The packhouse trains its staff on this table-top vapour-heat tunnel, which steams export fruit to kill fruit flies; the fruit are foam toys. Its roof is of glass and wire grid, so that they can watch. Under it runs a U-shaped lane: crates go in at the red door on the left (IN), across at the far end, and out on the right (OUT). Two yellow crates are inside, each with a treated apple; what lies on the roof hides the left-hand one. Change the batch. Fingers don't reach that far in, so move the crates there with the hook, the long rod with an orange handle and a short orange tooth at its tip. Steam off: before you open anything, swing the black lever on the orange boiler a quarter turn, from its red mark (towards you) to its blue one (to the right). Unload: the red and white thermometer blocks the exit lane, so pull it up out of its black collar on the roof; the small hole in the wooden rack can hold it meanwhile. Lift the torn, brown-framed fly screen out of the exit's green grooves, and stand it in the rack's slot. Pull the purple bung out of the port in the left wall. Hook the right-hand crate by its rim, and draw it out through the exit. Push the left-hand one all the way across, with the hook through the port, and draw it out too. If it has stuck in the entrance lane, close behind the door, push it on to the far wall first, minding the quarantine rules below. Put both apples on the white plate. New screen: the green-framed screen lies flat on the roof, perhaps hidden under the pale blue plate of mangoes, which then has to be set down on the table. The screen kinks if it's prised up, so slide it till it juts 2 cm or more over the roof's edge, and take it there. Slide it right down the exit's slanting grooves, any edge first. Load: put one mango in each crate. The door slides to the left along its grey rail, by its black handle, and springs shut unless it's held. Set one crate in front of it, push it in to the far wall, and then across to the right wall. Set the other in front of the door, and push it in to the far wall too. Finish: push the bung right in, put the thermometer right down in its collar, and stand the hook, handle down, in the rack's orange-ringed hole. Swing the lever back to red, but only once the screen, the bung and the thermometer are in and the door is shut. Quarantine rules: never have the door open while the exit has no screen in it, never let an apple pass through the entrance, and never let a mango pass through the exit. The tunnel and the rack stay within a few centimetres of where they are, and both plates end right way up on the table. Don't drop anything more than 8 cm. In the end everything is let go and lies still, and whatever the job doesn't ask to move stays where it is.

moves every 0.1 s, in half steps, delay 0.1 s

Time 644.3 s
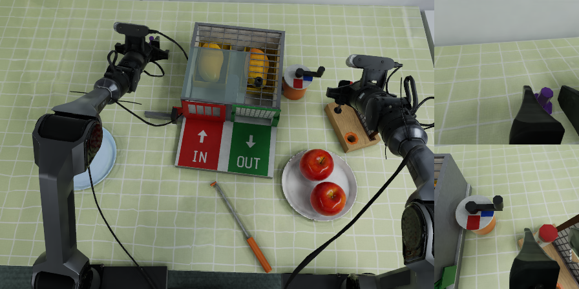C567 R574680364508572568599500488046 L447701418516544589598500483035

R502502504 L503518500
L503518497
L501518496
L500516497
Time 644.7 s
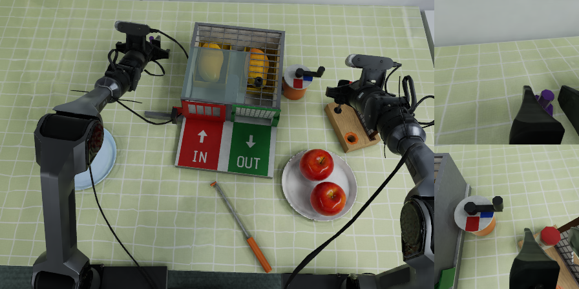C567 R574681365508572569599500488046 L447701419516544588598500482035

R502498501500502500462 L500516497494500500471
R502498501500502500462 L500514497497500500471
R503500500500500500478 L500508497497500500485
R501502498500500500492 L500504497500500500493
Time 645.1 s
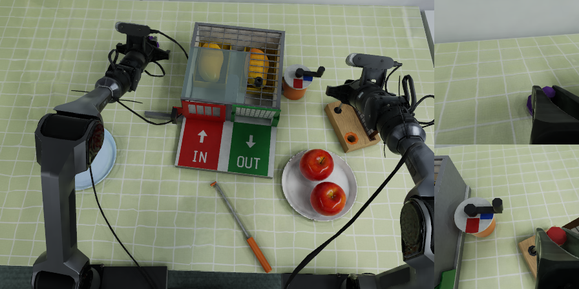C567 R574680365508572569599500488018 L447703418516545588598500482014

R501502498498500499492 L501506498500500500493
R501502498500500500492 L498504499500500500493
L501504498
L501504498
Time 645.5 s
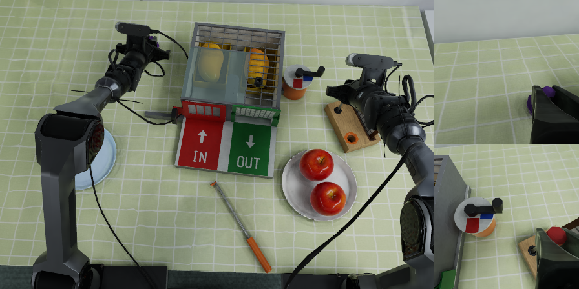C567 R574680365508572569599500488018 L447703418516545588598500482014

L501504498
hold
L498504499
hold
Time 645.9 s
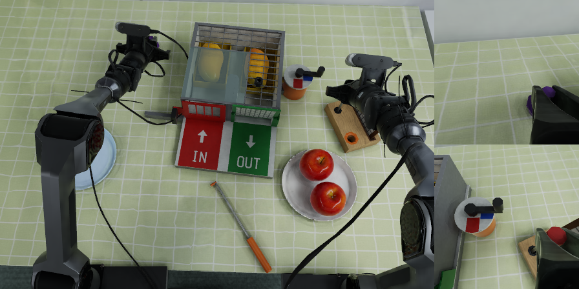C567 R574680365508572569599500488018 L447703418516545588598500482014

hold
hold
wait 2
L497478500497498497490
L496452502497496495490
